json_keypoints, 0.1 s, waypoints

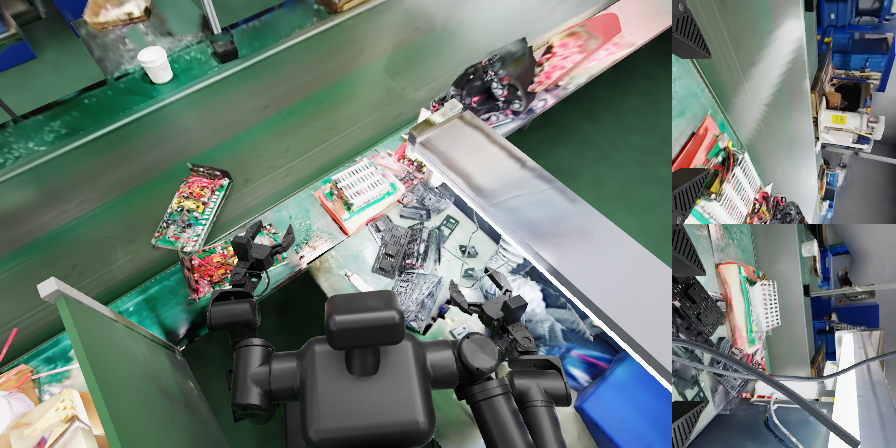R 265 -334 235, 93 27 -26, 27 -96 -4, 108. L 500 205 203, 90 -35 -26, -32 -94 14, 98. Camera -132 48 1278, 49 -2 -87, -9 -100 -2
{"right": {"points": [153.9, -366.6, 266.2, 247.9, -272.7, 237.0, 282.3, -395.6, 232.1]}, "left": {"points": [391.8, 246.8, 233.4, 480.7, 149.5, 211.0, 519.0, 259.9, 194.4]}}

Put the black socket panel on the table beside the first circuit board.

{"left": {"points": [384.7, 164.9, 217.6, 473.8, 70.2, 194.7, 510.5, 172.8, 178.4]}}
